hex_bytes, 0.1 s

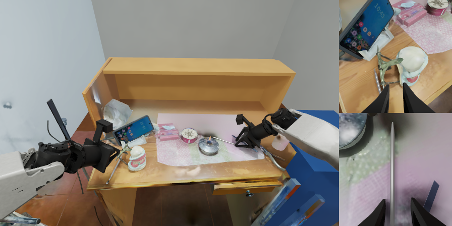R 309 563 515, -53 82 22, 46 6 89, 31. L -182 449 368, 39 64 66, 86 0 -50, 17. Base. Camera 577, 0 61 79, 100 0 0

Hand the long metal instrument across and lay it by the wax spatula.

7FD80580680A7FE7FEA3D8047FC7FE800800800D0F800800800
